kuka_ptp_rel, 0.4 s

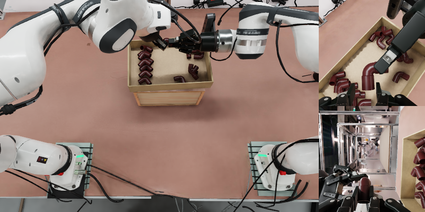R joints 16 3 18 -128 113 115 -48, 425 -3 403, -1 100 -1, 0 -1 -100, 22. L joints -13 -4 -35 -111 -1 128 -3, 418 48 411, 26 -25 -93, -72 -70 -2, 40. Camera -55 34 1047, 32 2 -95, -1 -100 -2

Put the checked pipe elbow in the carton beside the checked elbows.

R: PTP_REL {A1 -0.04, A2 -0.06, A3 -0.04, A4 -0.01, A5 -0.29, A6 -0.08, A7 0.13}
R: GRIP(0.7)
L: PTP_REL {A1 0.01, A2 -0.24, A3 0.09, A4 -0.30, A5 -0.10, A6 0.29, A7 0.36}
L: GRIP(0.3)
